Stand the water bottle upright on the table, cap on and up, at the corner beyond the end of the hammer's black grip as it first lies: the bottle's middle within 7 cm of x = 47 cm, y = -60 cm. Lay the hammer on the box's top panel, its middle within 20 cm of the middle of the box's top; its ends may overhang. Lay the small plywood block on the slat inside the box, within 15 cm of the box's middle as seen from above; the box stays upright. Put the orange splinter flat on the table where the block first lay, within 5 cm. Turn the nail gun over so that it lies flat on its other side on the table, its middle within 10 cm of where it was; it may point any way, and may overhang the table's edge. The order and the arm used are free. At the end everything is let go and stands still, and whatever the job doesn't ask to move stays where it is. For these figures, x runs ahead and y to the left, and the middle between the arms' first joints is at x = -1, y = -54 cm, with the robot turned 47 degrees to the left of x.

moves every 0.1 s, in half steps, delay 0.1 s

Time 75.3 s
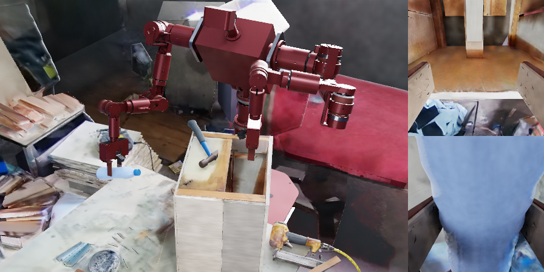C534 R403825656499593462445468423053e450781733 L545745583499600499515501599065e616683581

R513466525486508487490
R504492507
hold
hold
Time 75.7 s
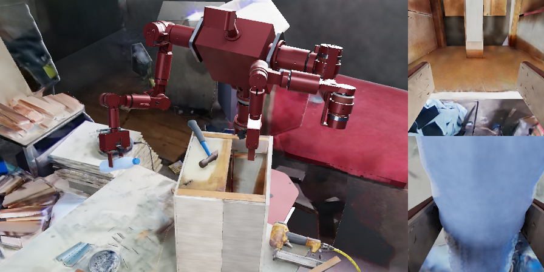C534 R404820661504590456439467428053e452782738 L545745583499600499515501599065e616683581

hold
R506506503500500496490e501500502
R522524511496498484490e506500506
R544542520489500467490e516502514
R559550530484504452490e522502520
R566548535475508443490e525500525
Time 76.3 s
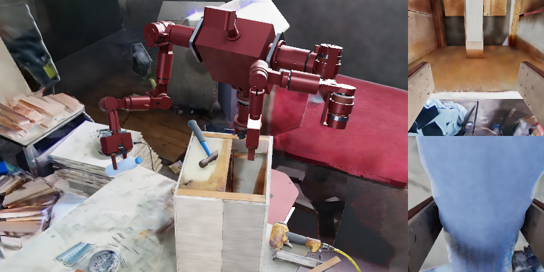C534 R409824663515587452436472429053e453782739 L545745583499600499515501599065e616683581

R563538542466516441490e530500532
R549524546460526442490e532500535
R527512551459534447490e530498536
R506504558459542456490e530498536
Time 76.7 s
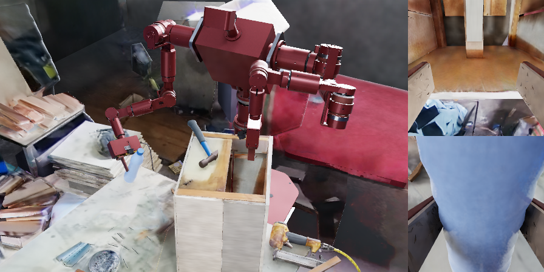C534 R421833672541555427417488445053e460782746 L545745583499600499515501599065e616683581

R486500564462546466490e529496534
R478500566469544476490e525496530
R477500555478536484490e519496524
R486500537486522491490e512498514
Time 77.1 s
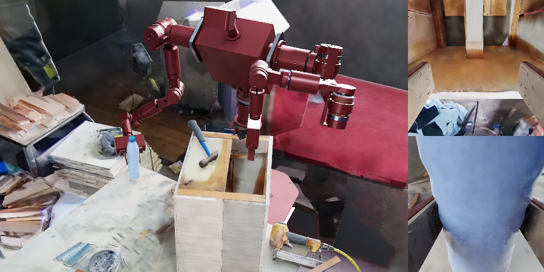C534 R419833685524526406403498475053e465781752 L545745583499600499515501599065e616683581

R494500514495508496490e505500504
hold
hold
hold
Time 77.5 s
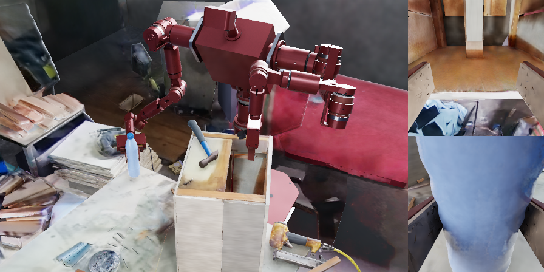C534 R418834689518522404402500481053e466781754 L545745583499600499515501599065e616683581

hold
R500502500
R500504500
R500504500
R500504500
R500506500
R500506500
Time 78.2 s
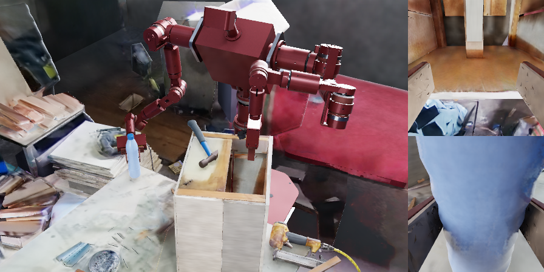C534 R418834689519521404402501481053e466781754 L545745583499600499515501599065e616683581

R500504500
R498504501
R498506501
R500506500
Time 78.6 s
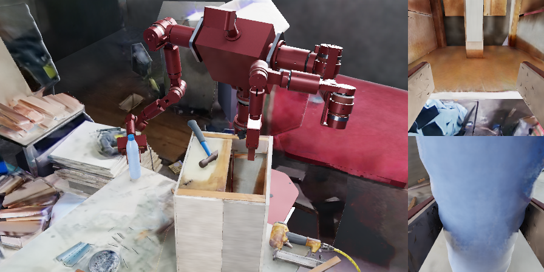C534 R419836688519521404402501481053e466781754 L545745583499600499515501599065e616683581

R500504500
R500504500
R500506500
R500506500
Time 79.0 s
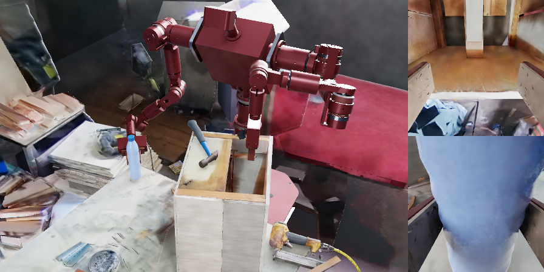C534 R419836688519521404402501481053e465781754 L545745583499600499515501599065e616683581

R498504501
R498504501
R500504500
R500506500
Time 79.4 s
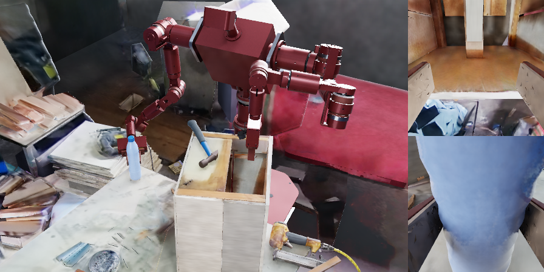C534 R419837688519521404402501481053e465781754 L545745583499600499515501599065e616683581

R499506498e498500510
R499504498e499500512
R500504500
R501506502
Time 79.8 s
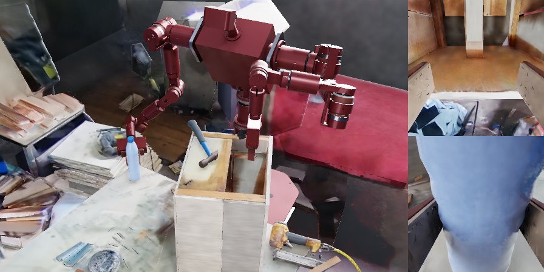C534 R418838688518521404402501481053e464782755 L545745583499600499515501599065e616683581

R500506500
R498504501
R498504501
R500500500
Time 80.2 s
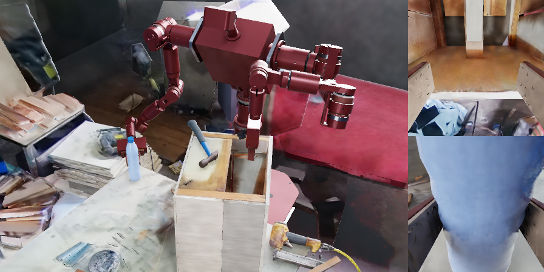C534 R418839688518520404402501482053e463782756 L545745583499600499515501599065e616683581

R500500500
hold
hold
R500500500500500500522
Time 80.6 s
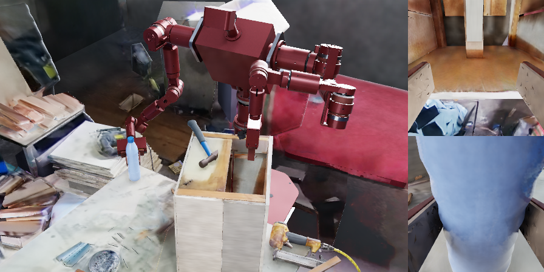C534 R418839688518520404402500482053e463782756 L545745583499600499515501599065e616683581

R500500500500500500522
R500502500500500500513
hold
hold
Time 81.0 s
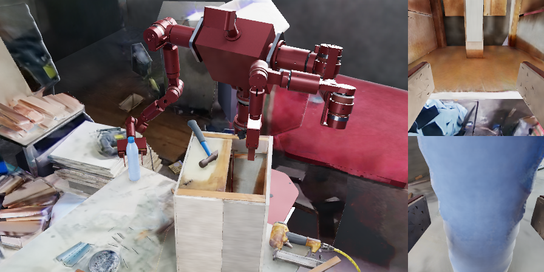C534 R418839688518520404402501482074e463782756 L545745583499600499515501599065e616683581

hold
R494468532
R488436563
R490422566
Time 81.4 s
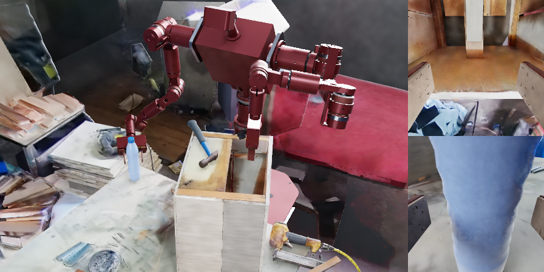C534 R418834692519521404402500481074e465781758 L545745583499600499515501599065e616683581

R491416557
R493410551
R494408548
R496448527
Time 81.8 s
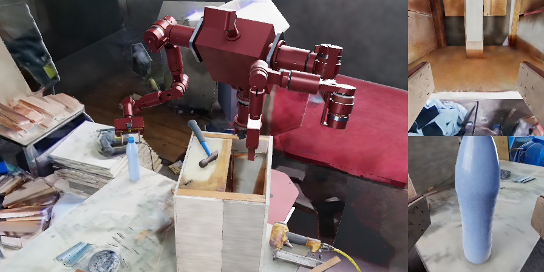C534 R415816705519521404402500481074e469780764 L545745583499600499515501599065e616683581

R499488507
hold
hold
hold
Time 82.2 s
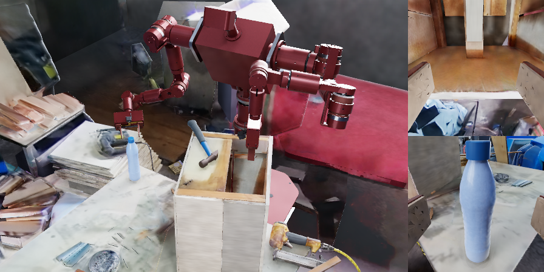C534 R414811707518521404402500481074e470780765 L545745583499600499515501599065e616683581

hold
hold
hold
hold
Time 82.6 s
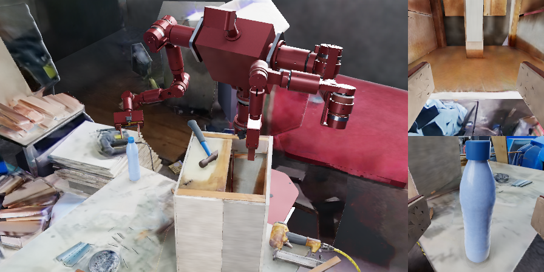C534 R414811707518521404402500481074e470780765 L545745583499600499515501599065e616683581

hold
hold
hold
hold
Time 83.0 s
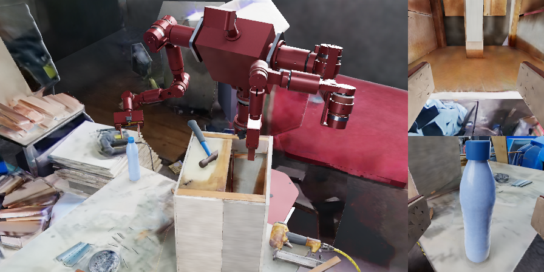C534 R414811707518521404402500481074e470780765 L545745583499600499515501599065e616683581

hold
hold
hold
hold
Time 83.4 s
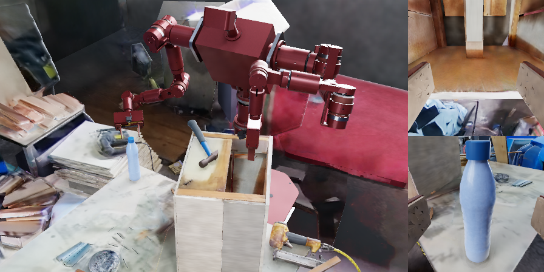C534 R414811707518521404402500481074e470780765 L545745583499600499515501599065e616683581

done
